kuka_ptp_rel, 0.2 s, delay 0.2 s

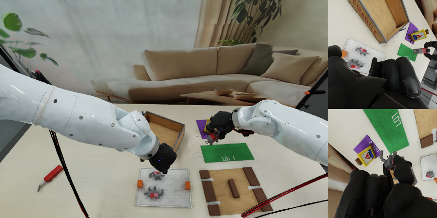R joints -31 -27 15 -92 -35 -23 22, 486 -245 144, -25 14 -96, -92 -35 19, 24, tips -5 -136 191, -4 -167 189, -20 -127 109, -5 -129 101, 11 -125 93. L joints -20 -68 45 -110 70 -22 4, 373 24 159, 40 32 -86, -6 -93 -37, 73, tips -49 89 193, -44 174 193, -33 122 110, -15 126 104, -3 128 97. Camera 82 -11 704, 72 1 -70, 0 -100 -1

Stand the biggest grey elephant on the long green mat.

R: PTP_REL {A1 -2.54, A2 2.56, A3 -0.02, A4 2.83, A5 -0.17, A6 -0.28, A7 -6.71}
R: GRIP(8.3)
L: PTP_REL {A1 1.69, A2 2.17, A3 0.21, A4 0.59, A5 -1.49, A6 1.45, A7 1.34}
L: GRIP(76.0)
